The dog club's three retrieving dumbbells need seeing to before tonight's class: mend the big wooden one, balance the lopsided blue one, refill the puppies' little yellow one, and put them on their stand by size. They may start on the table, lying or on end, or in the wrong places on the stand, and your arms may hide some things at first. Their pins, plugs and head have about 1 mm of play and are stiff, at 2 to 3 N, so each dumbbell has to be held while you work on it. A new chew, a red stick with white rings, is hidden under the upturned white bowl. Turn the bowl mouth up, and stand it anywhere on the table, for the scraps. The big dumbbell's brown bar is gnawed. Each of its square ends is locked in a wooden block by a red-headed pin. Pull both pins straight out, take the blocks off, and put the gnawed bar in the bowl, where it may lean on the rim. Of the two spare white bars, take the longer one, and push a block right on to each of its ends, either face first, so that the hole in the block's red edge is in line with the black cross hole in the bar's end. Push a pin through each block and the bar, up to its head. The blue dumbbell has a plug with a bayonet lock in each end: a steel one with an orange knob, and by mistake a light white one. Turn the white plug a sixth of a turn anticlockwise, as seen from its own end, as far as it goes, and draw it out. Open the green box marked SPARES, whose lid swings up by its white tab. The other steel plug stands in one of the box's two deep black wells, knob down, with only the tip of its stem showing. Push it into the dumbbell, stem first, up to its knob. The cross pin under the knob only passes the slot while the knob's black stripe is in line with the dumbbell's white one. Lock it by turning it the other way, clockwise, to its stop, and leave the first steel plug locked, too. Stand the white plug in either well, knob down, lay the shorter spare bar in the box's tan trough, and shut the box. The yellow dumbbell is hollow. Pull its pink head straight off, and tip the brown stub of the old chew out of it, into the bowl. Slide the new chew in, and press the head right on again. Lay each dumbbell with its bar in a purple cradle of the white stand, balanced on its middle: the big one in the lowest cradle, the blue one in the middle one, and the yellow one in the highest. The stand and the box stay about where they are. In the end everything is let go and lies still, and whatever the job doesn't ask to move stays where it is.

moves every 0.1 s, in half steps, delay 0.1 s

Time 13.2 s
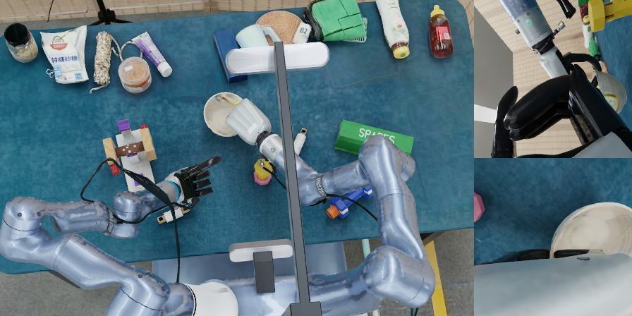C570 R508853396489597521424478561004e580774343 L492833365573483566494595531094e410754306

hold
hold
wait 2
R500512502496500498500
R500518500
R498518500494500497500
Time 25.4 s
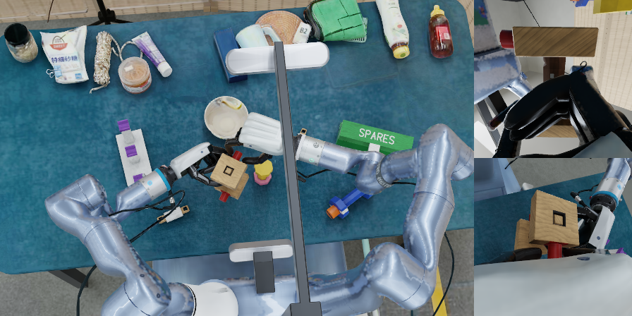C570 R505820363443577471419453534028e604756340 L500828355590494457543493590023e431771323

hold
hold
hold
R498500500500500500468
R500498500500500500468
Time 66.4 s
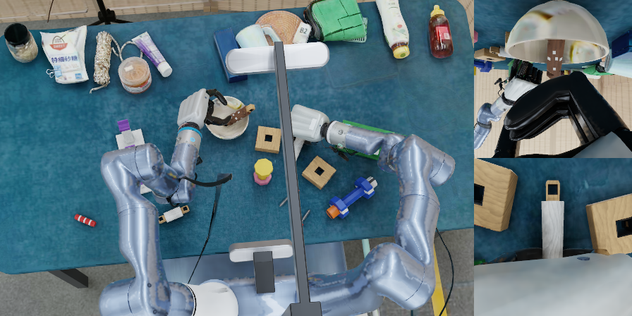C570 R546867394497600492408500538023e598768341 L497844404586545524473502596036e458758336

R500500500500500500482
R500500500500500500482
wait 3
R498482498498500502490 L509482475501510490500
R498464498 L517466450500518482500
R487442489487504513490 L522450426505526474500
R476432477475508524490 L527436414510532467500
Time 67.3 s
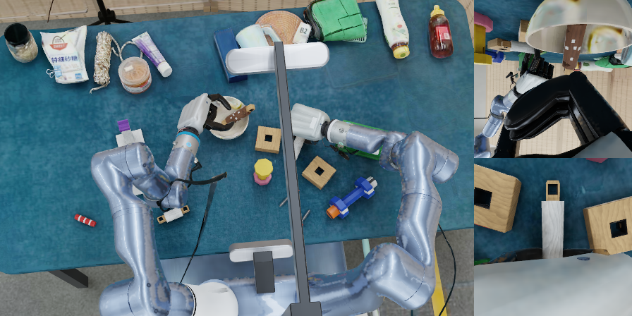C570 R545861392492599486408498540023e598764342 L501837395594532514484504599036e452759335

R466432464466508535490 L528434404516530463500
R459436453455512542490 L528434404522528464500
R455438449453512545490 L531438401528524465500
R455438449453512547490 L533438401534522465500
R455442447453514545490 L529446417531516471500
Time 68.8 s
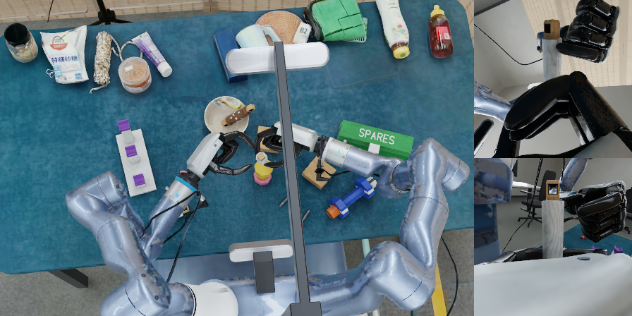C570 R519826364423515438436482575023e604768338 L512814362599492488510471595036e439775326

R502498502
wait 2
L512504499
L520506500
L524504501498500498500
L520502500
L518502500
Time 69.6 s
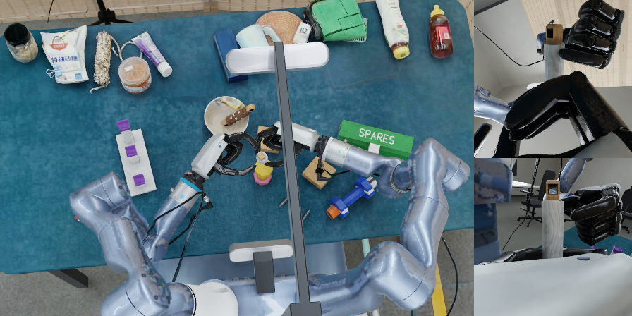C570 R519826364423515438436482575023e604768338 L515815361599492488509471595036e441777327

L516502500
L516502502
L516502502
L512502501
L508500501
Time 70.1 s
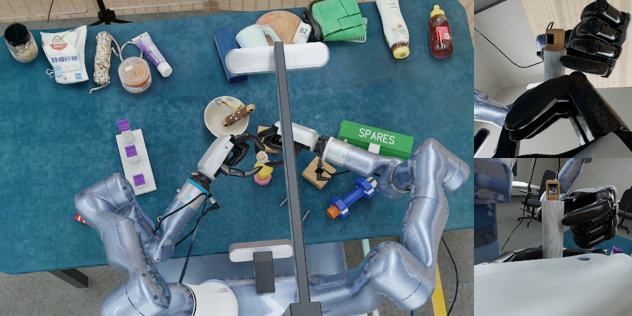C570 R519826364423515438436482575023e604768338 L518816361599492488509471595036e443778327

L504500500
hold
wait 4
L502498502500502500460
L502500502500502500460
L500500500500500502481
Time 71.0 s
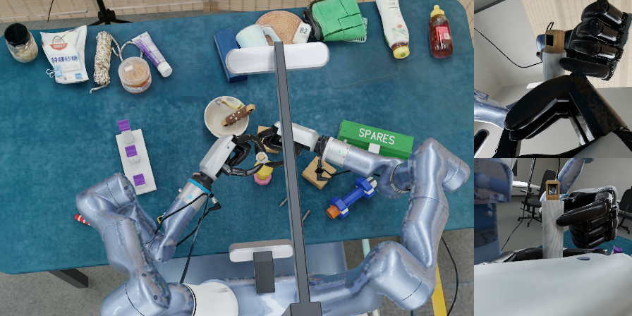C570 R519826364423515438436482575023e604768338 L519816361599491487510471595023e443778327

L498500500500500502481
L498500500500500500481
hold
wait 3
R500500500500500500540
R500500500500500500540
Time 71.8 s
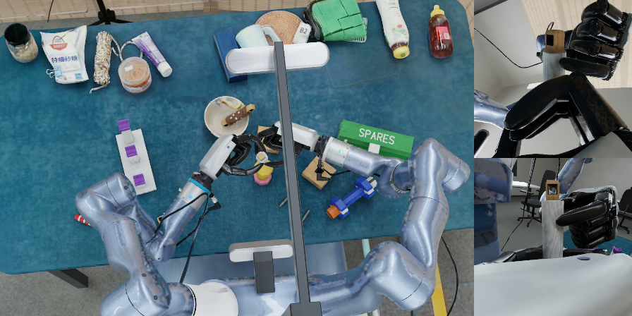C570 R519826364423515438436482575025e604768338 L519816361599492487510471595023e443778327

R500500502500500500540
R500500500500500500533
R500500500500500500523
R500500500500498500510
hold
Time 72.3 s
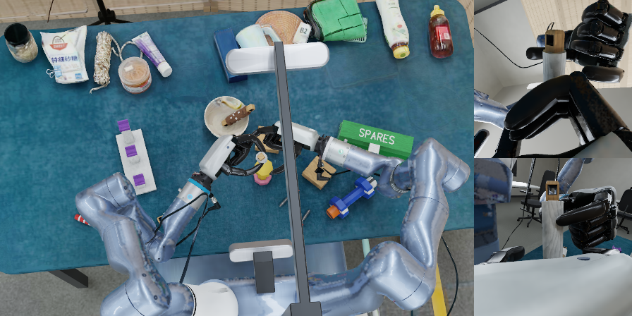C570 R519826365423514438437482575076e604768338 L519816361599492488510471595023e443778327

hold
R498502496
R517494508
R538486520502500496500
R561504529516500482500
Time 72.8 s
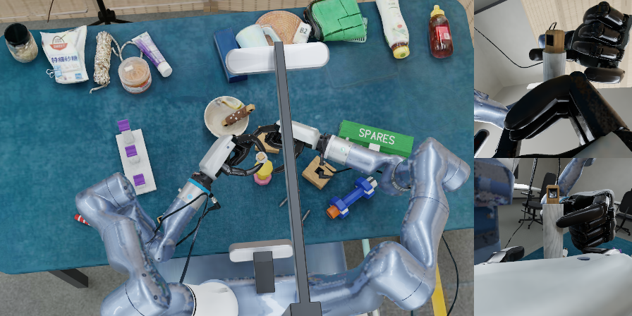C570 R522824366423515438436482575076e605765338 L519816361599492488510471595023e443778327

R574526526523498468500
R577556516533498455500 L497506506498498500490
R576576508540496446500 L493512511494496501490
R574582500538496446500 L481540530486488502490
R576582500536498445500 L471560545479482504490
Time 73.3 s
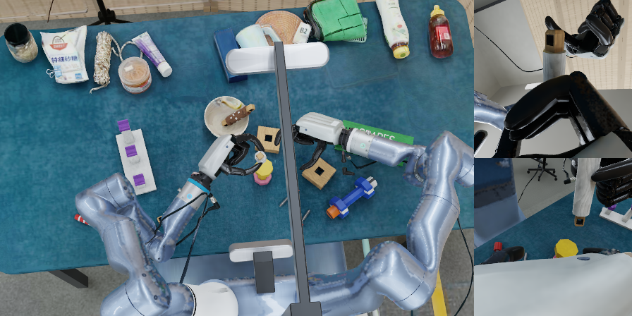C570 R540839370441562448427486567077e610757337 L517819364599492491506476597023e443780326

R574580500536498445500 L469588547477480506490
R571578497536498447500 L473600543477482504490
R557564498529500459500 L478594534482486502490
R545552495520502468500 L483576524488490503490
R521528496510502483500 L493540511494494501490
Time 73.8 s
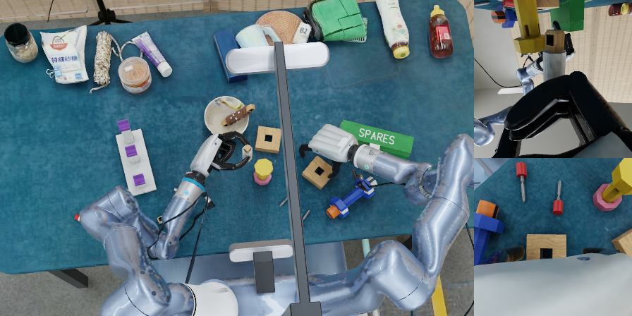C570 R558857372478594474422499562077e614754334 L510841374600495506494492599023e443786322

R501508492 L500512504
R496500498
hold
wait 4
R498512498
R498522498
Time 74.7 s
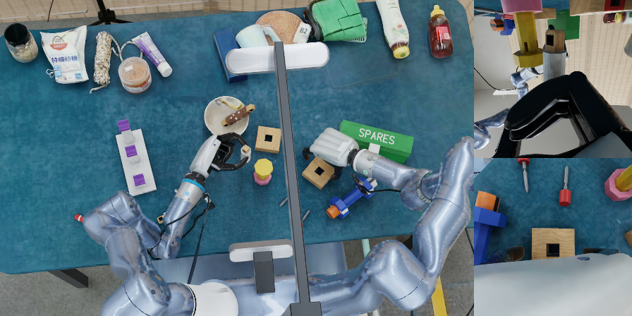C570 R558859370479594474422500563077e615756333 L510843374600495507492493599023e444789321

R500524498
R500518500
R502516500
R502516498
R502516498
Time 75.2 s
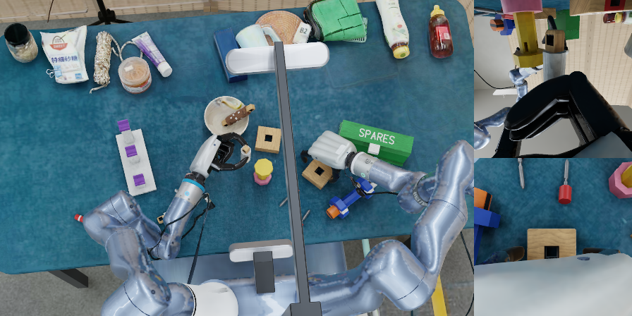C570 R557864371478594474422500563077e614760333 L510843375600495507492493599023e444789321

R502516498
R502514500
R502510498
R502504498
hold
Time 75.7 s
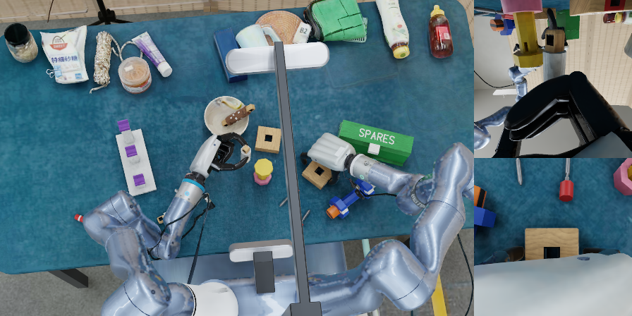C570 R557866370478594474422500563077e614763333 L510843375600495507492493599023e444789321

hold
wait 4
R500500500500500500460
R500500500500500500460
R500500500500500500460
R500500500500500500460
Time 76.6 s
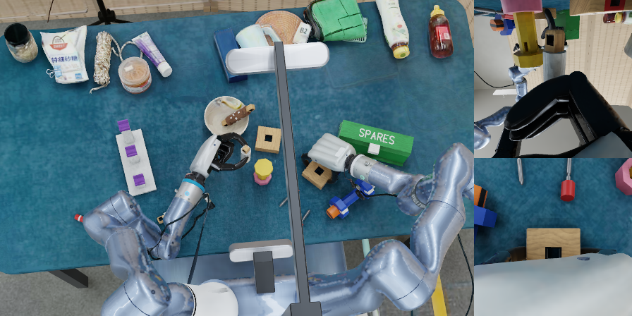C570 R558866370479594474422500563063e614762333 L510843375600495507492493599023e444789321

R500500500500500500460
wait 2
R498480500
R496460502 L502498500
R477432506
R461414508
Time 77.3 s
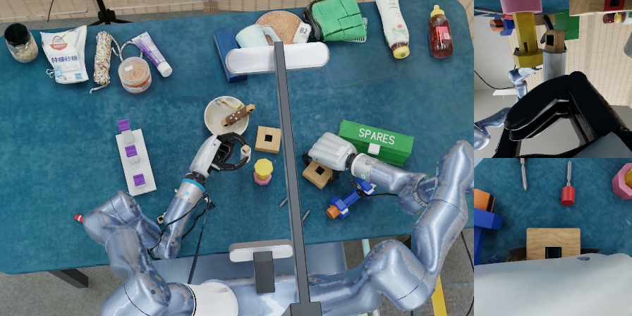C570 R557860370479594473423501563063e614756333 L510843375600495508492493599023e444789321

R439402508504500502490
R431402507
R421400502502502504490
R423400504504502502490
R413410503
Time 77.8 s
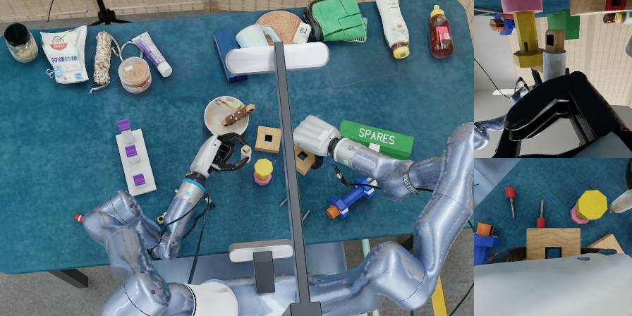C570 R541836372478595476423499564063e609739336 L510843374600495507492493599023e444789321

R407422504504500502490
R395440503506500503490
R385454502
R398478499502500502490
R414494499504500500490
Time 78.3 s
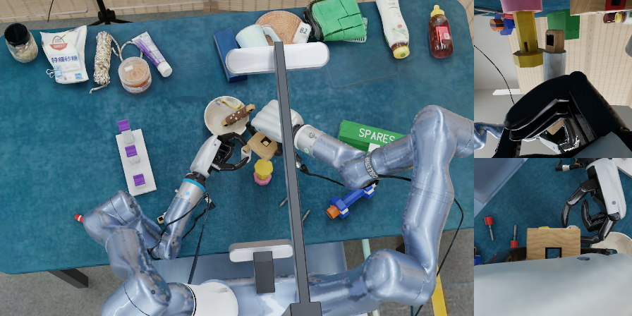C570 R516823373477595480424496565063e592729341 L510842374600495507492493599023e444789321

R450512501
R476524499
R494520501 Le490502495
R498506500 Le490502495
hold
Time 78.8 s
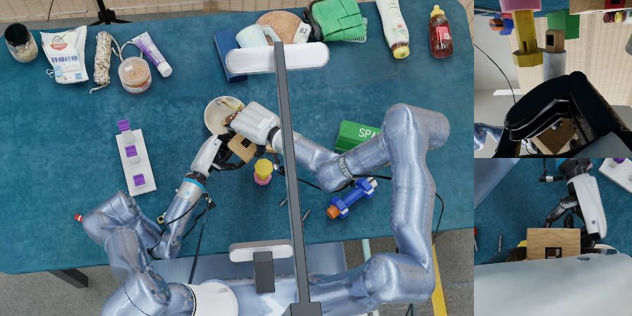C570 R509826373477596481425495565063e583732344 L510842375600495507492493599023e444789320

hold
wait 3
R502504498502498502490
R504508498502498504490
R502516496
R500518500
